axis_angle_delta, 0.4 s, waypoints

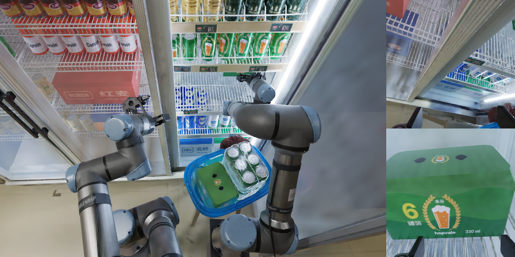R 837 -337 60, 88 10 -47, 7 -99 -7, 88. L 384 109 206, 58 -20 -79, 21 -90 38, 87. Camera -135 -36 984, 54 0 -84, 3 -100 2

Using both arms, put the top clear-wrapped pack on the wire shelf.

right position: -16.2 0.0 2.8; rotation: 0.05 0.99 0.15 0.1
left position: 0.0 0.0 0.0
